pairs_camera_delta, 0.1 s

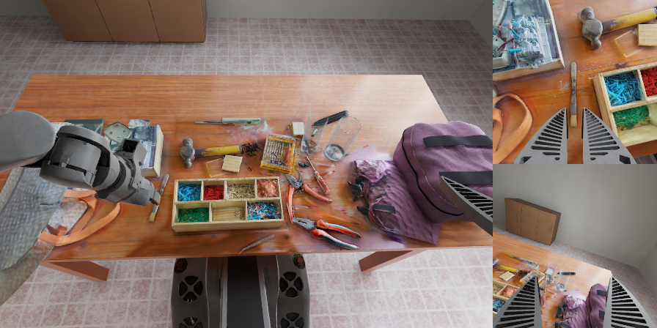R 338 12 356, -5 -59 81, 96 -26 -13, 119. L -261 98 719, -1 33 94, 99 15 -4, 27. Camera 742, 3 -52 -85

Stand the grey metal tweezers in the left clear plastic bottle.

L: position x=-1 y=+3 z=+5 rotation rx=+0.1 ry=-0.1 rz=-0.3 grip=-1
